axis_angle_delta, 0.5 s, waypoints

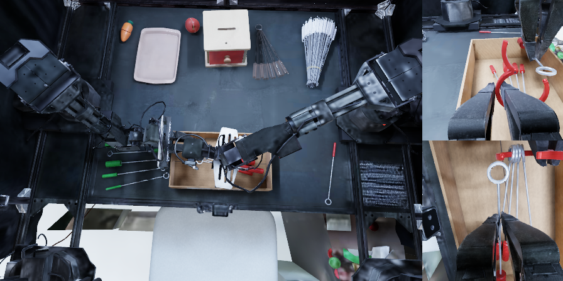R -193 15 106, 4 27 -96, 100 -9 1, 1. L -139 75 95, 0 -100 -10, -100 0 1, 5. Camera -312 20 831, 25 2 -97, 4 -100 -1

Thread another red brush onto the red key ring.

right position: 0.2 0.9 1.2; rotation: 0.94 0.34 -0.08 2.1; gripper: 0.0
left position: 0.0 0.0 0.0; rotation: 0.71 0.15 -0.68 0.1; gripper: 0.0
